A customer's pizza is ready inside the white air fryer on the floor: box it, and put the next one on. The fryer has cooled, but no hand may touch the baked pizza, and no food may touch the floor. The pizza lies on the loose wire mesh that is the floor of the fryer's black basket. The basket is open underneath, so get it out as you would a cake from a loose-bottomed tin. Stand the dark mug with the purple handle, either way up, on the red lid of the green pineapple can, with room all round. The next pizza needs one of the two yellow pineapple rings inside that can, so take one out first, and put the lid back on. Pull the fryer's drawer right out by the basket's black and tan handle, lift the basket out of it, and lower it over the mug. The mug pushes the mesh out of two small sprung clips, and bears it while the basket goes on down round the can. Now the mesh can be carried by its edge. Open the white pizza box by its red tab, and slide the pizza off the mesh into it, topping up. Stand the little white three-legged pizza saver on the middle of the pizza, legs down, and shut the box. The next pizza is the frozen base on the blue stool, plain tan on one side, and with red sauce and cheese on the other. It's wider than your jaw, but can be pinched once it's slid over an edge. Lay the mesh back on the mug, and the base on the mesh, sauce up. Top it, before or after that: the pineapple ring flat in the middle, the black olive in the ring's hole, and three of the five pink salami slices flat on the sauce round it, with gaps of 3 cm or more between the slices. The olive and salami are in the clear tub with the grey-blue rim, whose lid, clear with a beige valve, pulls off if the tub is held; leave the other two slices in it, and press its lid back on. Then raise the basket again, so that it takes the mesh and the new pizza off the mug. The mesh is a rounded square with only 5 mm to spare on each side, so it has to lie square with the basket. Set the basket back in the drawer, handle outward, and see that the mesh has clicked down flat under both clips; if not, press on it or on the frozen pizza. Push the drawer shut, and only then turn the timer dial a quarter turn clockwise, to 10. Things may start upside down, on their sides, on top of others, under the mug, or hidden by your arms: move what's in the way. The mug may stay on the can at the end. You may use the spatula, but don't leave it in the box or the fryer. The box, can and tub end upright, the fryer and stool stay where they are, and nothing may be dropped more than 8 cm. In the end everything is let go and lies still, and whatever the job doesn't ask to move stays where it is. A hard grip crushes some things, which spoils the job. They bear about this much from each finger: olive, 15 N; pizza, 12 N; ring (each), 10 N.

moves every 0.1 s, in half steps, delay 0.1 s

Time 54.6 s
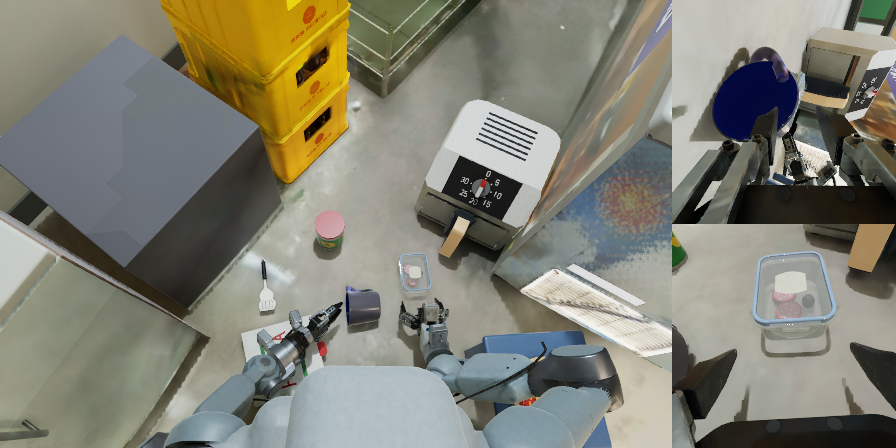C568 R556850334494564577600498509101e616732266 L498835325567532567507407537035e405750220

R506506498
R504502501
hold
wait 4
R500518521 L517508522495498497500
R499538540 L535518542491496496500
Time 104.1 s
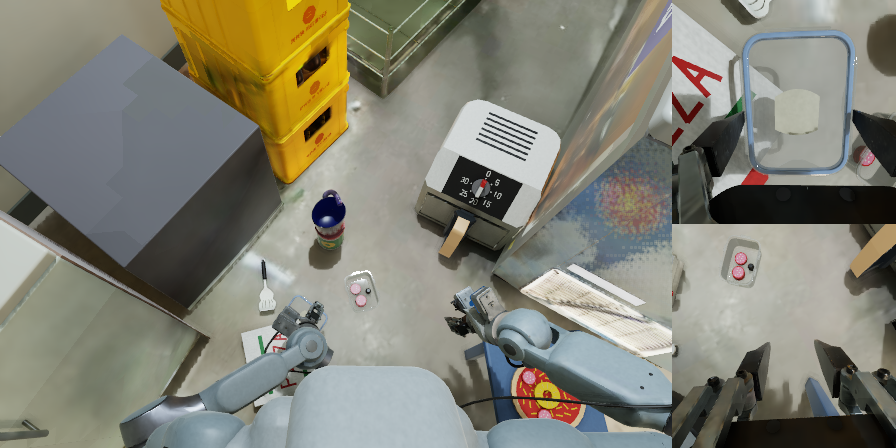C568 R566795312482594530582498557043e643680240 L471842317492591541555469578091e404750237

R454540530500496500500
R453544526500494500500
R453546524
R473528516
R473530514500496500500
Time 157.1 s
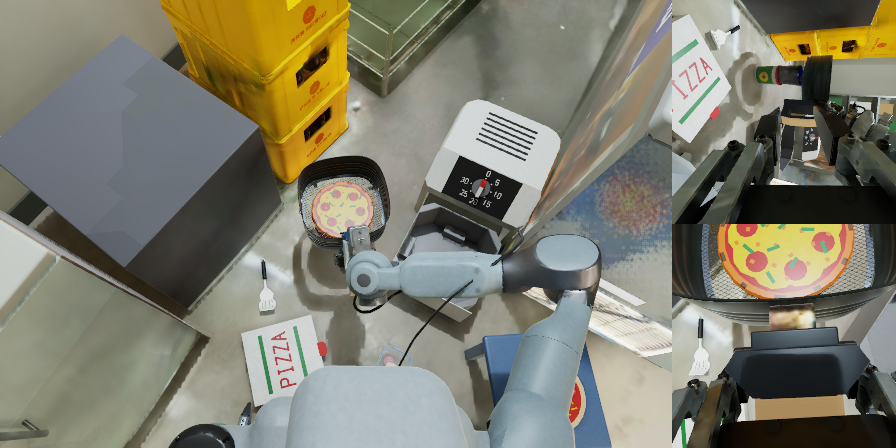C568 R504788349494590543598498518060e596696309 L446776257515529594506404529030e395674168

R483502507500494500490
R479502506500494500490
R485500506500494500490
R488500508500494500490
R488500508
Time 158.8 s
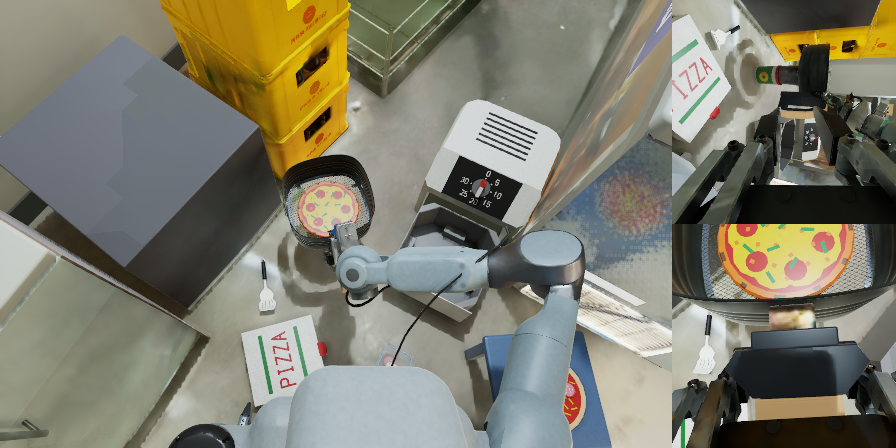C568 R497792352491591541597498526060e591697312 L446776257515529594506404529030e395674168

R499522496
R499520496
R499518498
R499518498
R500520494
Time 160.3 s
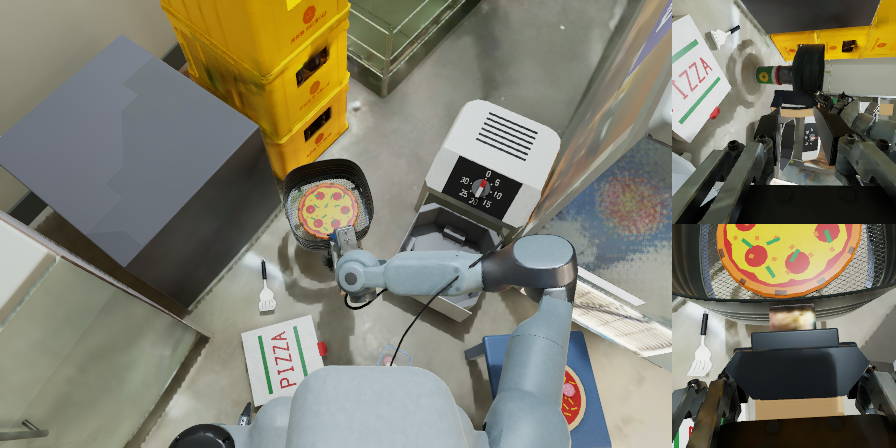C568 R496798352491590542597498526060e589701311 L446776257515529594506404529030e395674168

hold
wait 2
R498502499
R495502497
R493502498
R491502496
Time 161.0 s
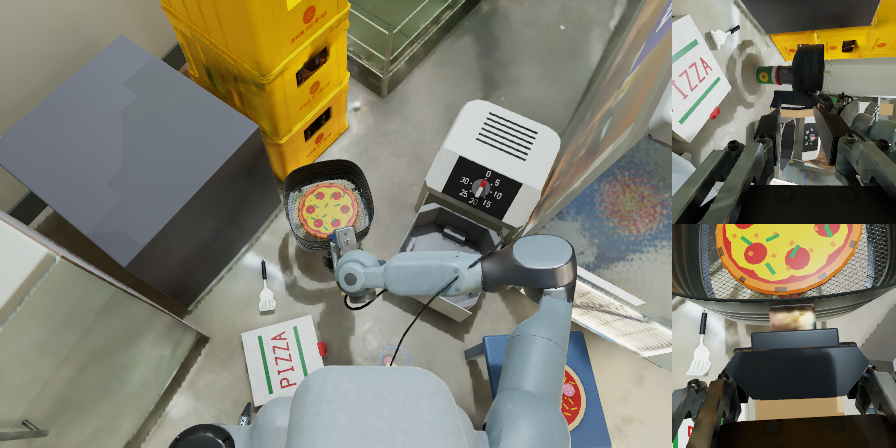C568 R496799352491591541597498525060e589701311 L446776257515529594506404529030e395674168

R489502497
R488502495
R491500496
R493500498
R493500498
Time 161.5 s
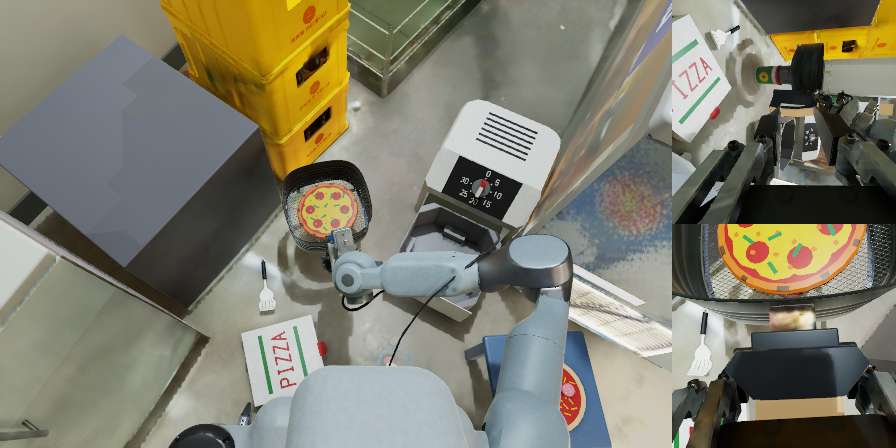C568 R495799351491591541597498525060e588702311 L446776257515529594506404529030e395674168

R493500498
R495500497
hold
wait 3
R497500503500496500490
R495500505500494500490
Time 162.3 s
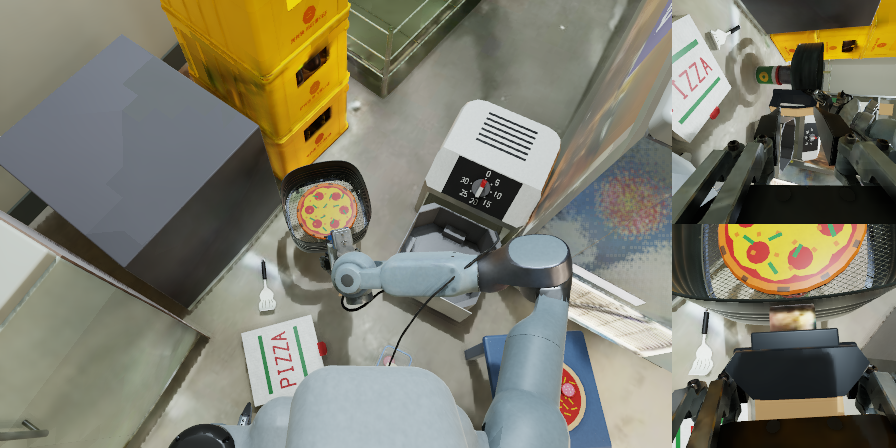C568 R494799351491591541597498526060e588702311 L446776257515529594506404529030e395674168

R500500506
R503496510
R503494510
R503494510
R502496508
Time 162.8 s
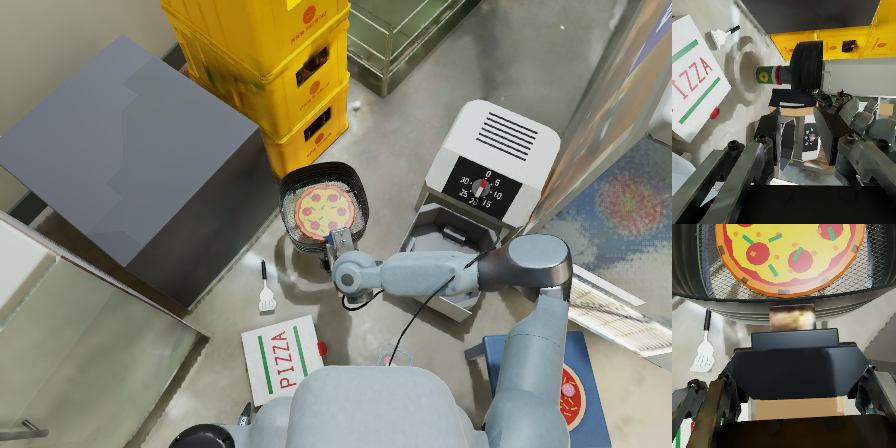C568 R494799351490591541596498528060e588702311 L446776257515529594506404529030e395674168

R503500503
hold
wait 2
R502522501
R502542501
R503556495
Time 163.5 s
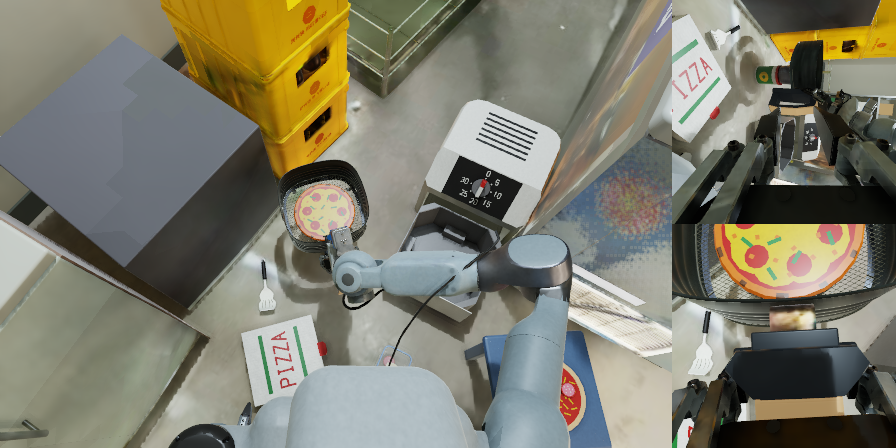C568 R494801352490590541596498528060e587703311 L446776257515529594506404529030e395674168

R502558493
R501556496
R503556495e494544485
R501556496e495546481
R500558492
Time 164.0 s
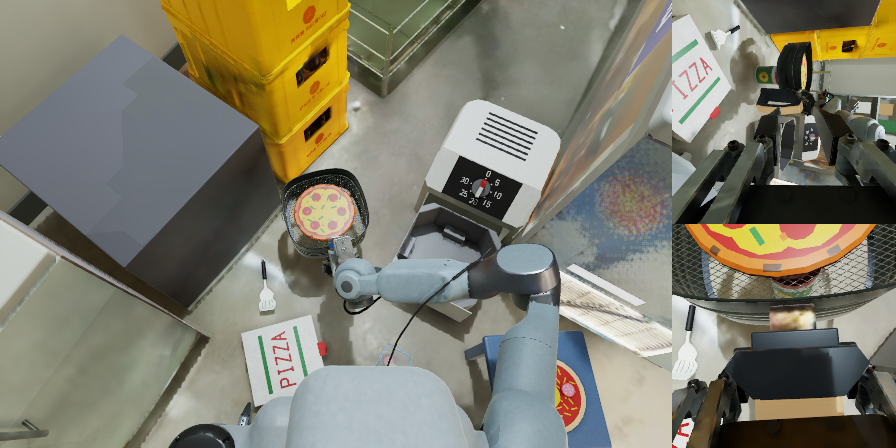C568 R495815352490590542596498528060e585710309 L446776257515529594506404529030e395674168

R503550487
R507546479496502499490
R510542468493502498490
R509538464493502498490
R506532471491502498490e500526485
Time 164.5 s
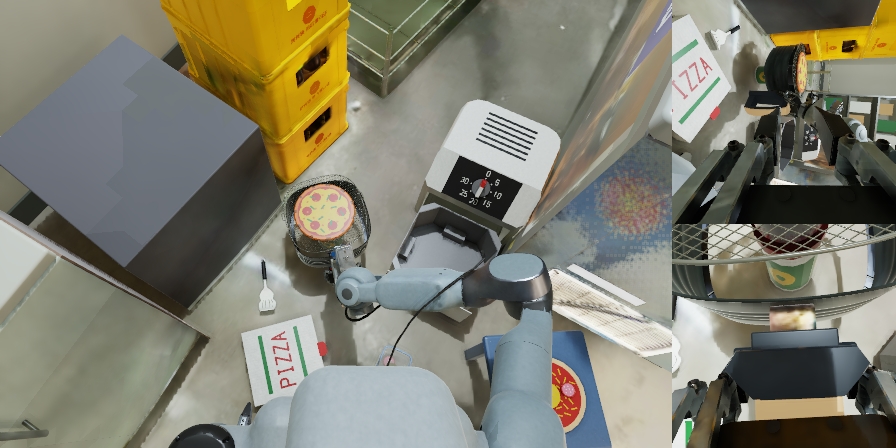C568 R497826348491592539596498527060e584716307 L446776257515529594506404529030e395674168

R505530480487502497490e496524487
R501522496485502498490
R497520503484502496490
R493516506486502496490
R494514510486500496490
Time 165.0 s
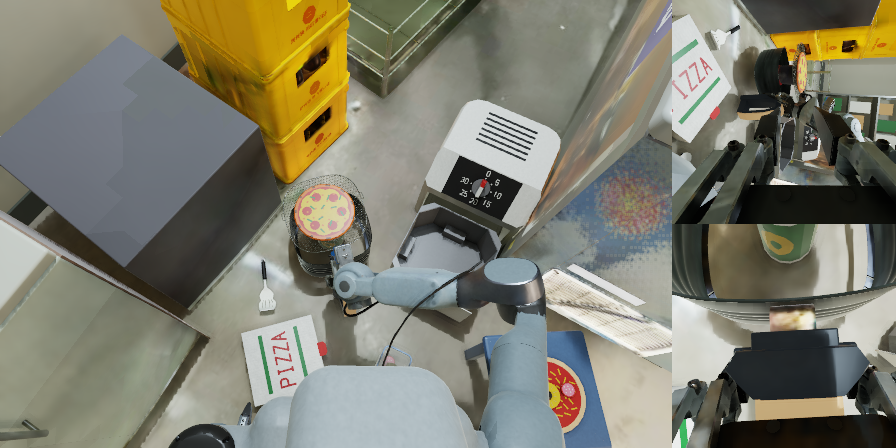C568 R498833345495596528596498526060e582720305 L446776257515529594506404529030e395674168

R496508509491500498490
R498502507
R498500501500500500521
R495500497498500501521
R496500495498500501518
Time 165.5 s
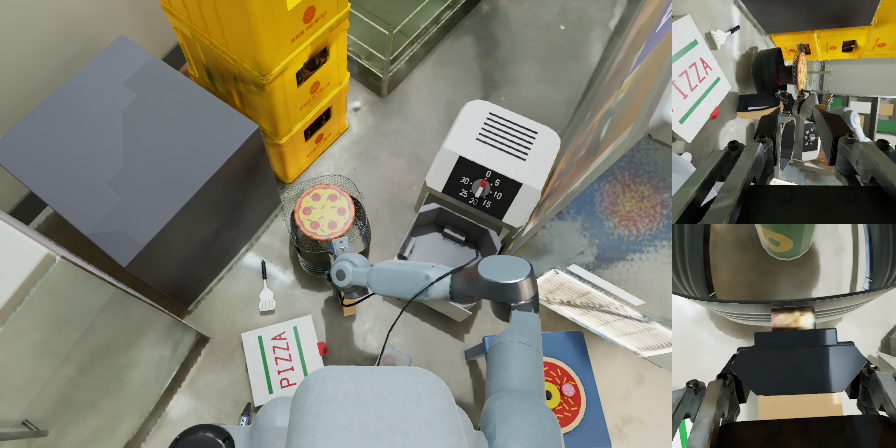C568 R497834347496597523596498526068e579720306 L446776257515529594506404529030e395674168

R500504494498500501505e502510493
R503504495e502510493
R502506493
R501502498
hold
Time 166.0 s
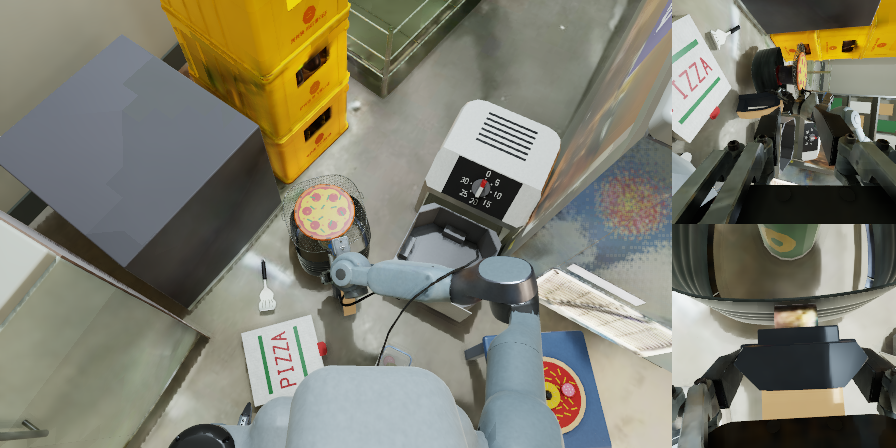C568 R497834347495597523596498526079e580720306 L446776257515529594506404529030e395674168

hold
R502476493
R505452488
R499438488
R497436488
R496436487e526490495
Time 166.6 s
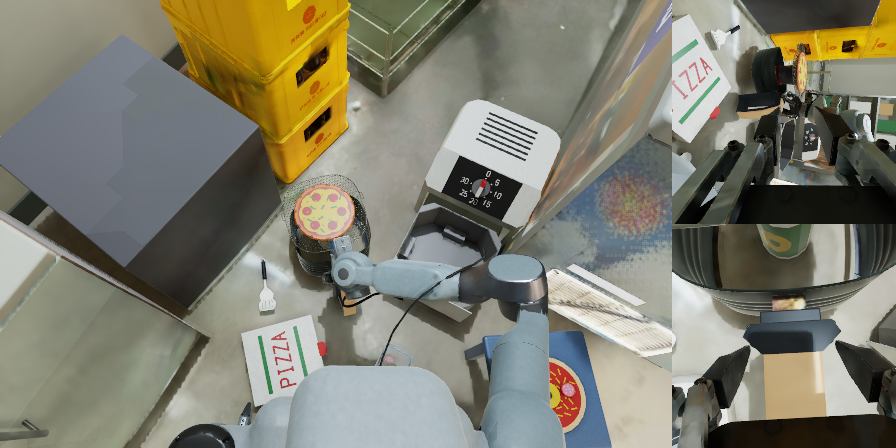C568 R498826344496597522597498526079e583718306 L446776257515529594506404529030e395674168

R499436488e525494493
R498438484
R500438484
R496458495
R494484500
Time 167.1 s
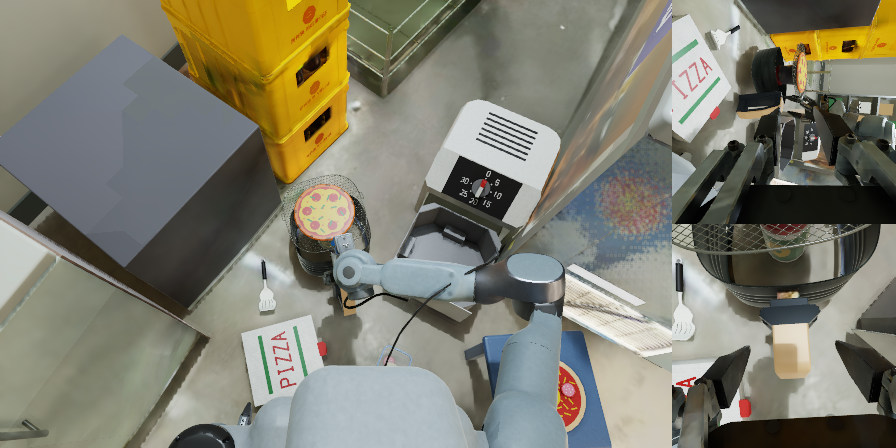C568 R499811340496597522596498526079e589714306 L446776257515529594506404529030e395674168

hold
hold
R504484493509488502460
R508470485516474504460
R510466476514468506460
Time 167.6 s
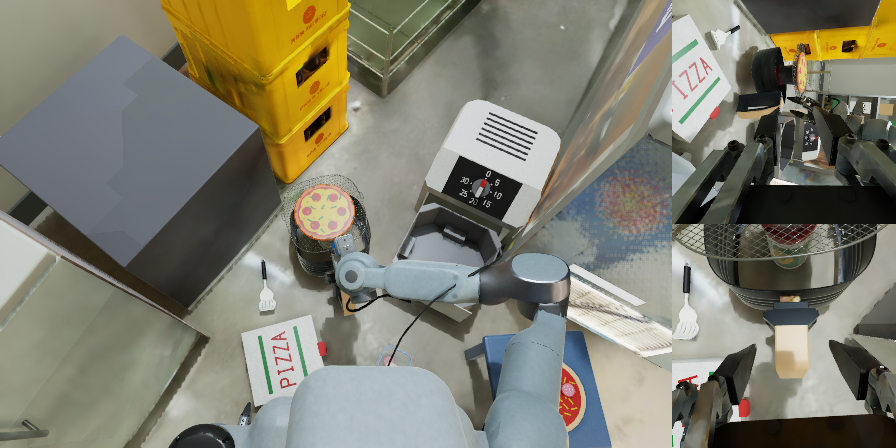C568 R499808340494596526595498532059e592712305 L446776257515529594506404529030e395674168

R506464476515468508460
R506468476517468508462
R504474470514468506476
R501486466512468507494
R497494468513468509500
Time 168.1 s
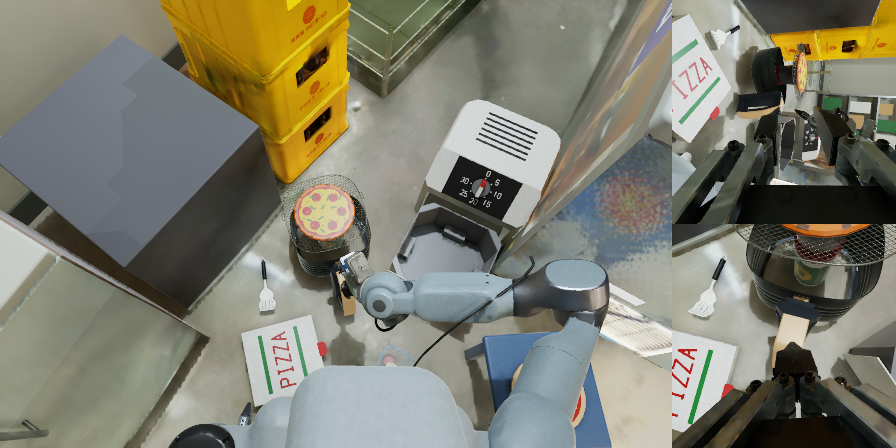C568 R501801335478591536582497557000e605706300 L446776257515529594506404529030e395674168

R496510464509468510500
R493520460507470510500e527482486
R489532462508470512500e518490489
R484540459506470513500
R488554458503472512500
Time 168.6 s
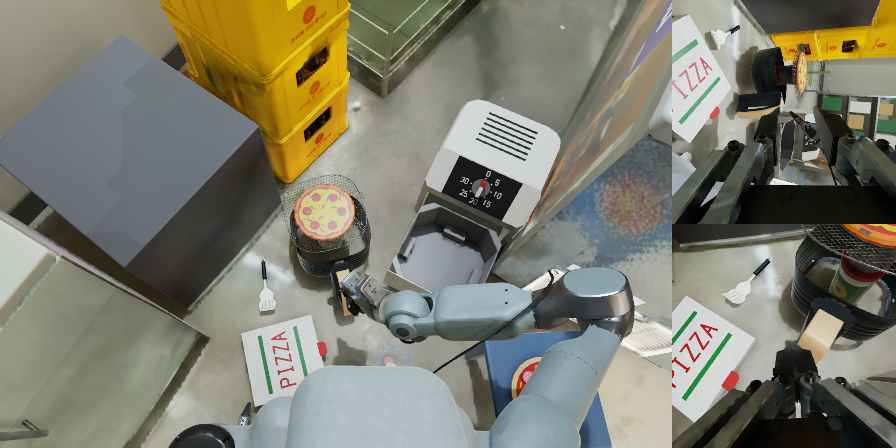C568 R497804326457583536562498579000e612703296 L446776257515529594506404529030e395674168

R486560458504470513500
R497544474502482508500
R501544475502484506500
R488548466503474512500
R501544473502484506500e499522490
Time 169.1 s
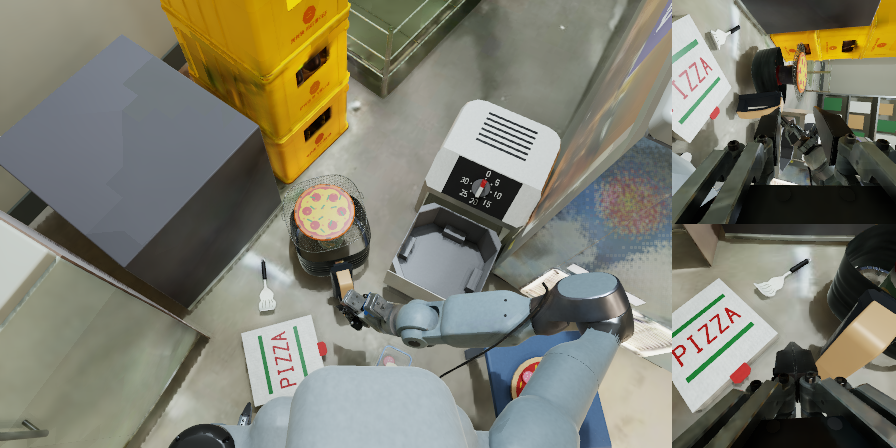C568 R493815317441576527542500591000e612706294 L446776257515529594506404529030e395674168

R508546477502482506500e501524487
R500550465504472513500
R511544480502484506500
R516546477501484504500
R510548468503474512500
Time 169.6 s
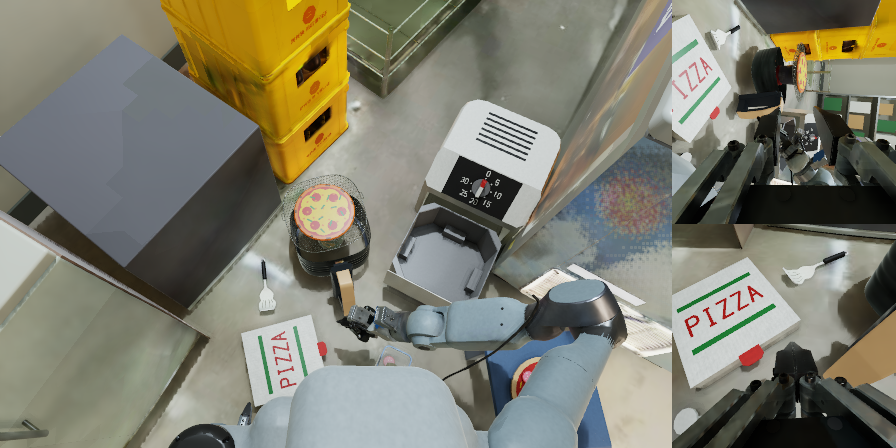C568 R493826310431570517524501597000e611711293 L446776257515529594506404529030e395674168

R518546474502482506500
R524544483503486503500
R516538477503480510500
R523546473502480506500
R518530489502490501500
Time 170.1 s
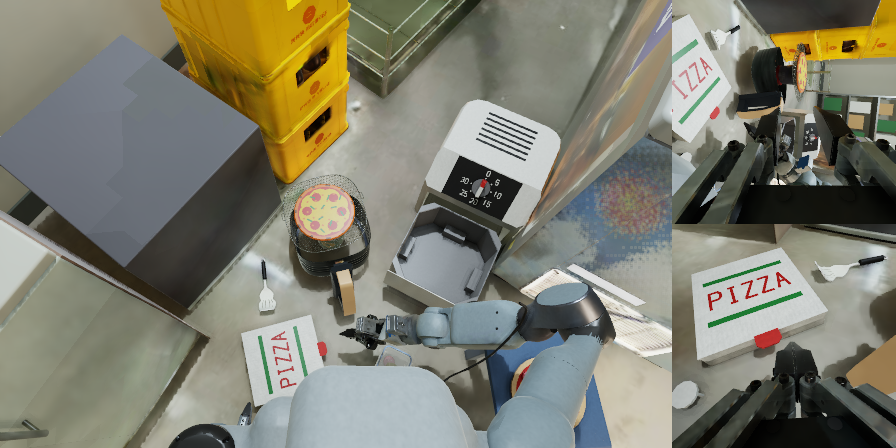C568 R496835303423564505506500600000e608716292 L446776257515529594506404529030e395674168

R512520490501492502500e499516490
R508518485501490504500e497518490
R512522490501492504500
R508518492501492504500
R508516492501492502500
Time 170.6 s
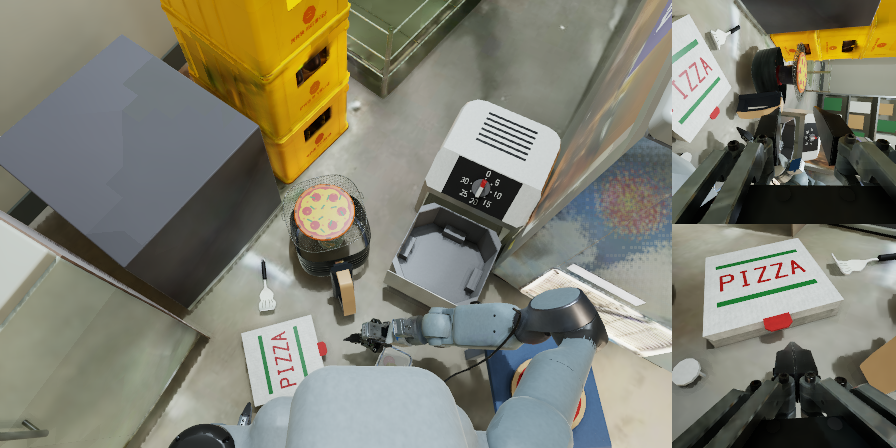C568 R499840300421561499497498600000e606720291 L446776257515529594506404529030e395674168

R508516492501494502500
R508514492501494502500
R509516489501494502500
R506512492501494502500
R503508495
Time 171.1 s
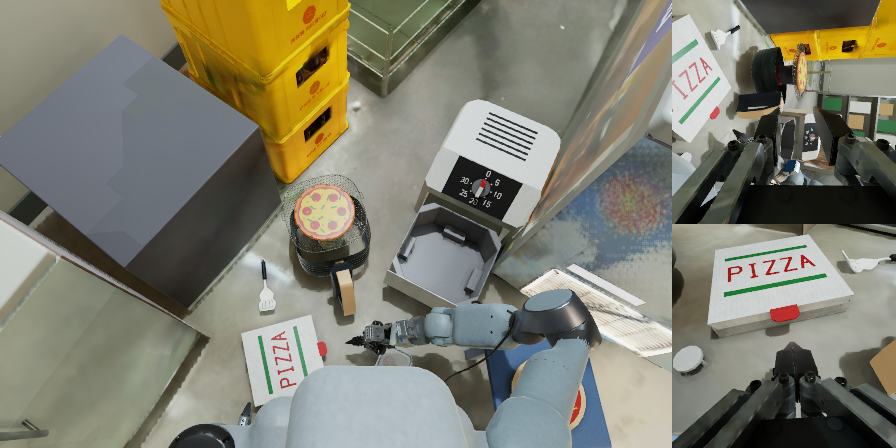C568 R500843298420559495492497600000e604722291 L446776257515529594506404529030e395674168

hold
hold
hold
R480516495
R458534491
R445540490
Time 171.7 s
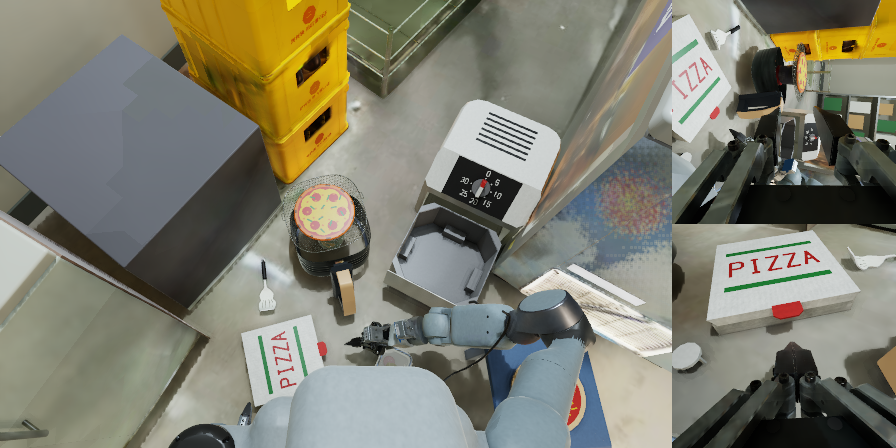C568 R497846297420559494490498600000e601725291 L446776257515529594506404529030e395674168

R451544495
R458536499e467538486
R465528500e477532484
R473508501
R477492500
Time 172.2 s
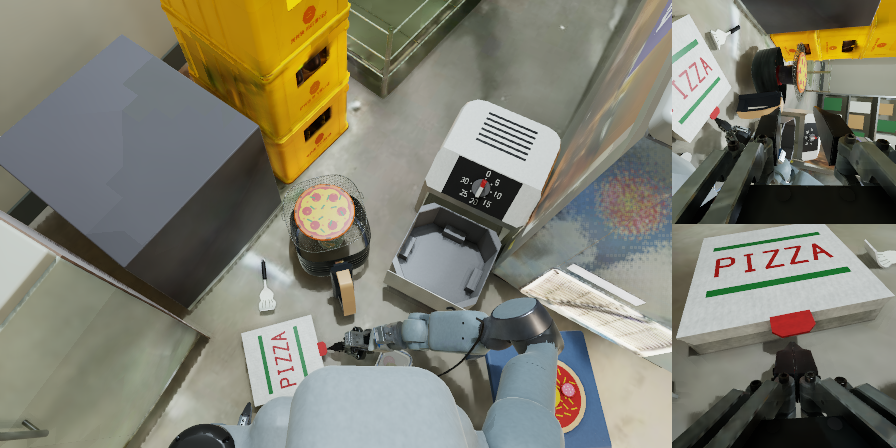C568 R486854295420559494490498600000e592734289 L446776257515529594506404529030e395674168

R488466501501502502500
R492444502
R492432502502500506500
R485424498500498508500
R478416496500500506500
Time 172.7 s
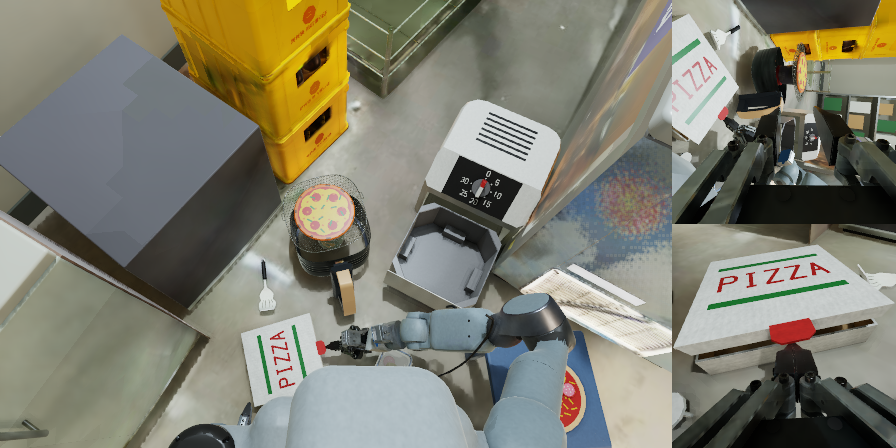C568 R484844295418557494491497600000e597729291 L446776257515529594506404529030e395674168

R472406496500500506500e540468495
R460400491499500511500e535476492
R456404490499500511500
R448410486500500508500
R442414487500500508500
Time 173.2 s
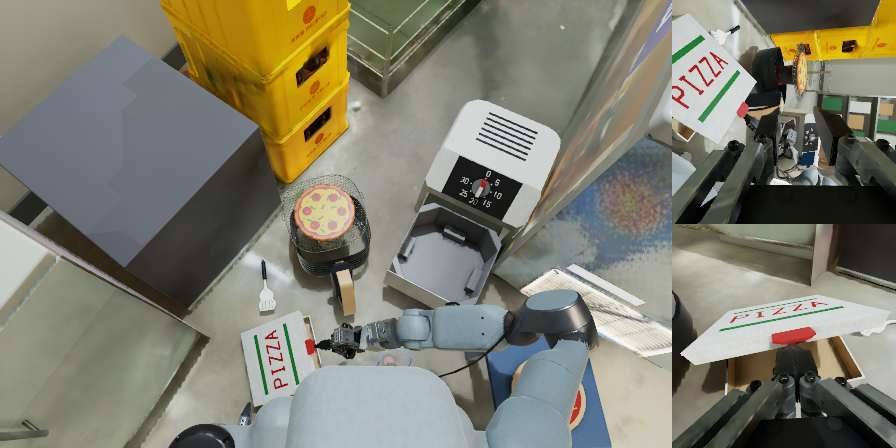C568 R476822293415553494492497600000e604723291 L446776257515529594506404529030e395674168

R435420483498498509500
R431426482500498508500e490508503
R424432480501500510500e484518500
R421438477499500511500
R426454475498500507500
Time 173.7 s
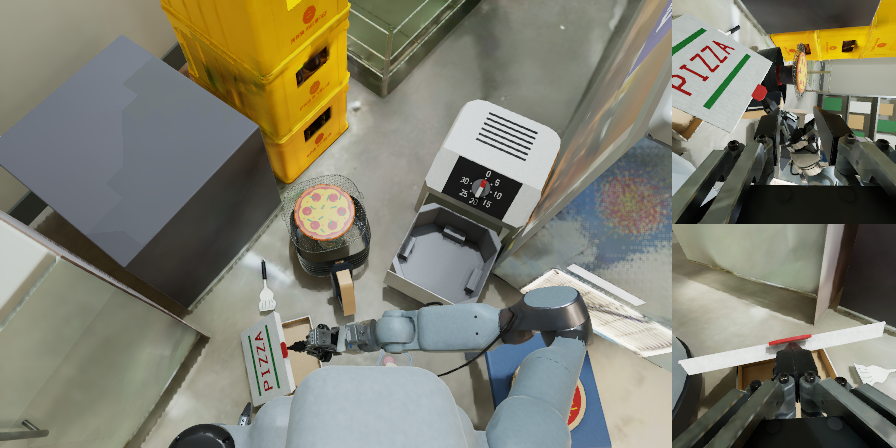C568 R459805289412546494492497600000e602723293 L446776257515529594506404529030e395674168

R432464480500500506500
R447474482
R446478484499500504500
R437480484499500504500e463534494
R437486482499500504500e460538491
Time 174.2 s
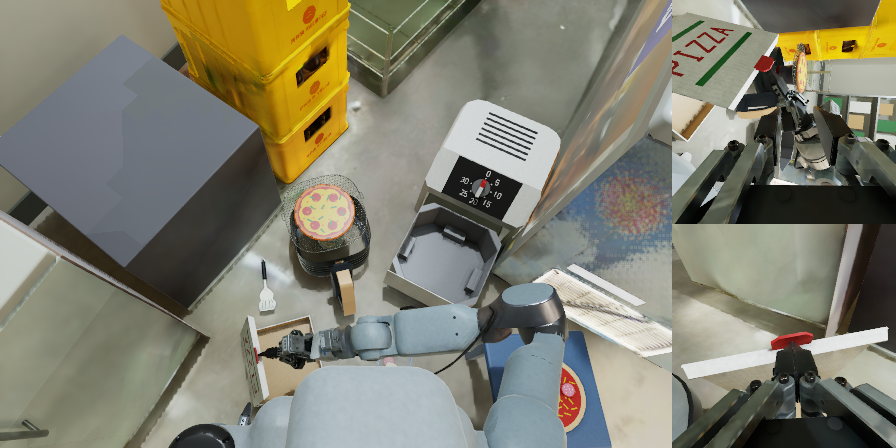C568 R443797284410542493491497600000e592728295 L446776257515529594506404529030e395674168

R442492487499500504500
R445496489499500504500
R447496490499502504500
R493490496
R532486503
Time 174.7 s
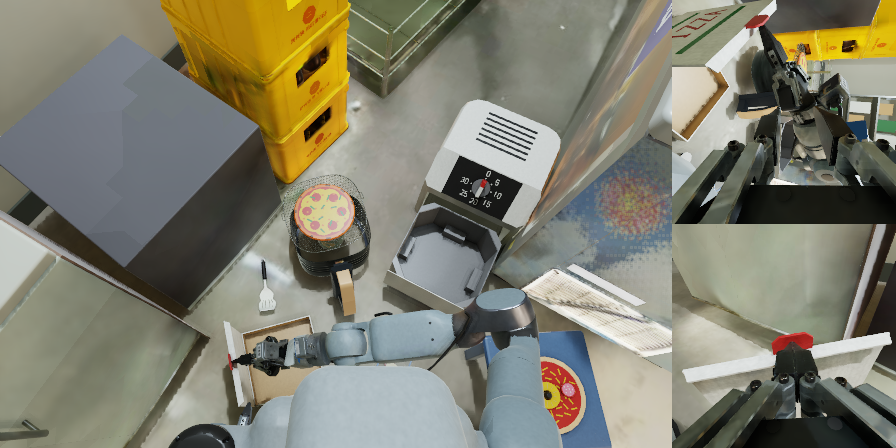C568 R429794280408538493491498600000e583734294 L446776257515529594506404529030e395674168

R544486510e546490487
R521486502e526498489
R516488500
R520488498
R521492502
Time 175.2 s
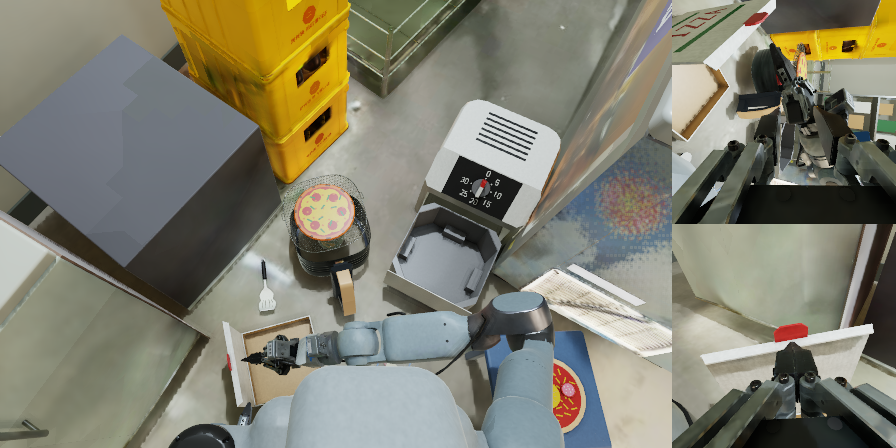C568 R436792281408538493492498600000e590733292 L446776257515529594506404529030e395674168

R515492502
R515492502
R515492502
R515492502
R515492500
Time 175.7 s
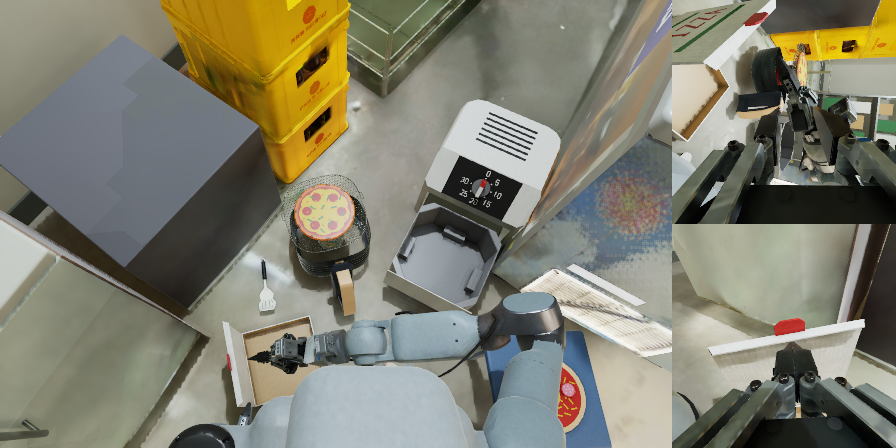C568 R440790281408538493492498600000e594730291 L446776257515529594506404529030e395674168

R509496502
R502498501
R500498500
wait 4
R525500516490508507528
R550498531479518512528
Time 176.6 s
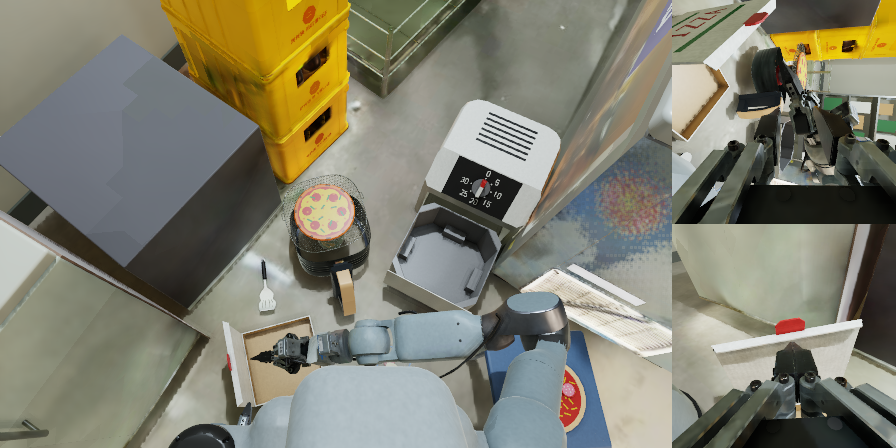C568 R442789282407537493493499600003e597729290 L446776257515529594506404529030e395674168

R565508540474522511522
R560502537475522513506
R559504539475522513500
R560504537475520513500
R561504539475522513500e539502447
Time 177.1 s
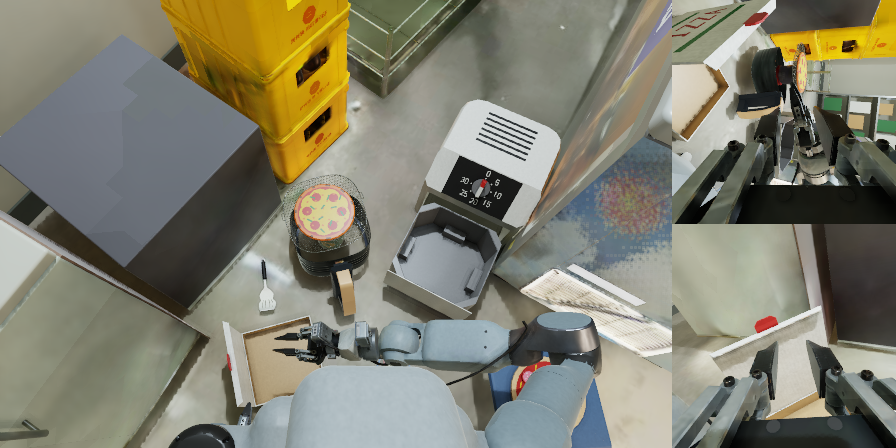C568 R458788291403524504510522597028e609729280 L446776257515529594506404529030e395674168

R561506539474522511500e537504446
R560504537472522512500
R561502539475522513500
R562504536475522513500
R562506536475520513500
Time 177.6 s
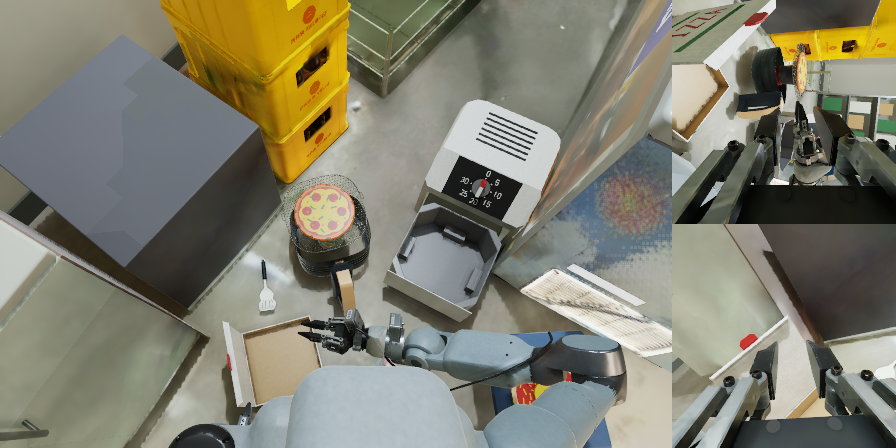C568 R473788301403514519523547585028e618728269 L446776257515529594506404529030e395674168

R560504537475520513500
R563504538475522513500
R560504537475522513500e519500455
R556506538475522513500e516504454
R553508541475522513500
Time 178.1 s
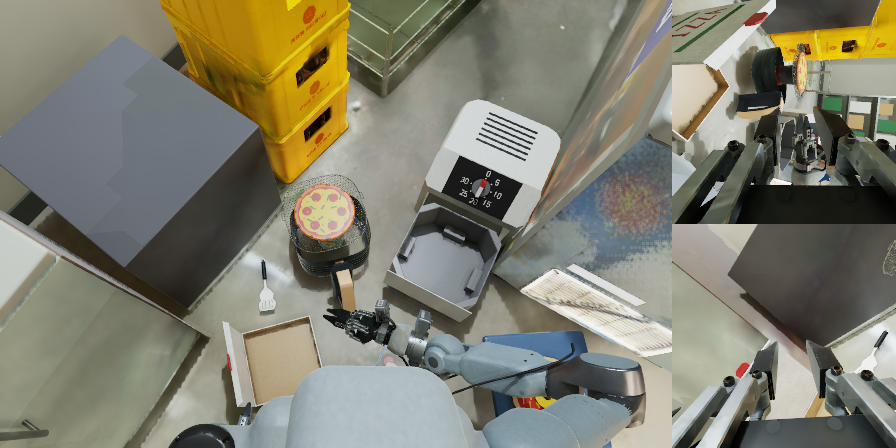C568 R489788310406508534530569566028e623727260 L446776257515529594506404529030e395674168

R550512544477520515500
R544516546477520515500
R541522549477522515500
R531522551478520517500
R527524553478520517500
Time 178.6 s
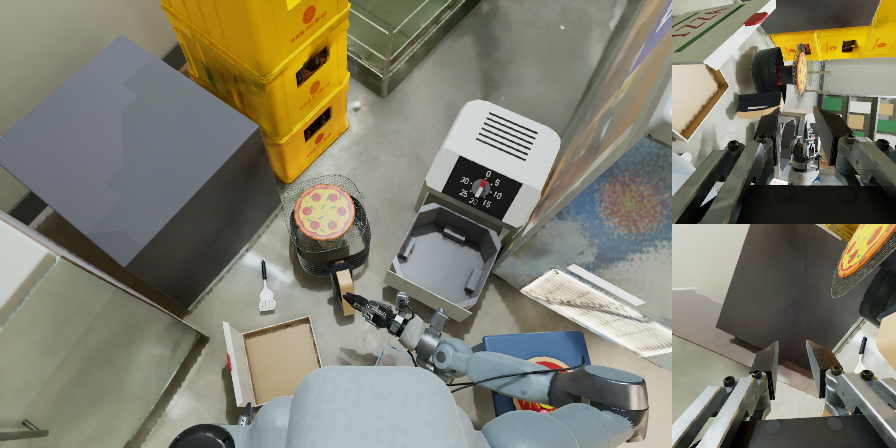C568 R500791323414504551529586543028e623729254 L446776257515529594506404529030e395674168

R523528558478522519500e476536482
R517532560478522519500e469542480
R514536563478522519500
R512536565480522518500
R506526538489512512500
